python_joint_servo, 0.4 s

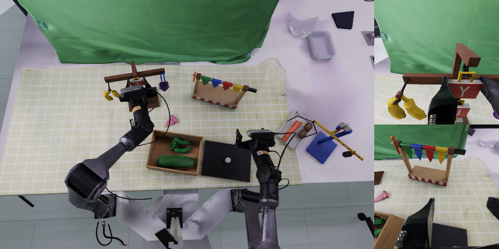R joints -17 45 -27 24 20 -34, 257 -313 192, 82 0 -57, 0 -100 1, 97. L joints -40 99 -63 -72 -50 54, 463 141 237, 97 16 -19, 17 -99 1, 55. Camera 22 1 1045, 30 -7 -95, -4 -100 6
right.servo_j([-0.291, 0.790, -0.473, 0.419, 0.343, -0.587])
right.gripper.move(0.097)
left.servo_j([-0.693, 1.730, -1.100, -1.256, -0.880, 0.943])
left.gripper.move(0.055)

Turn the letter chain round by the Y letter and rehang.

right.gripper.move(0.098)
left.servo_j([-0.692, 1.728, -1.093, -1.254, -0.886, 0.942])
left.gripper.move(0.045)
